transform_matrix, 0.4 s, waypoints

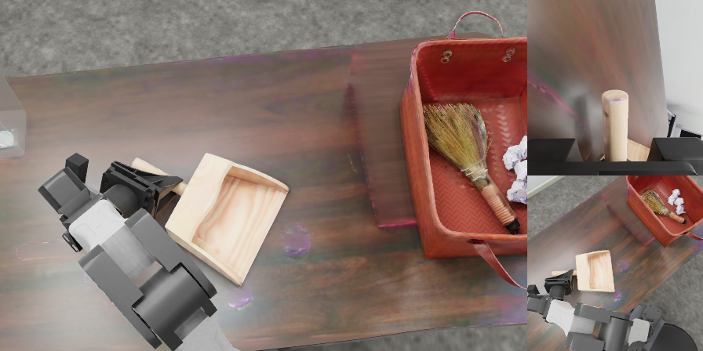R 380 -21 41, 49 -67 -56, 32 -46 83, 19. Camera -55 8 1050, 36 -16 -92, -41 -91 0
matrix: 0.811 0.319 0.490 0.380 0.585 -0.461 -0.667 -0.021 0.013 0.828 -0.561 0.041; gripper: 0.019

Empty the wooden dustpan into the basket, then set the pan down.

matrix: 0.812 0.335 0.478 0.377 0.583 -0.447 -0.678 -0.023 -0.013 0.830 -0.558 0.041; gripper: 0.000
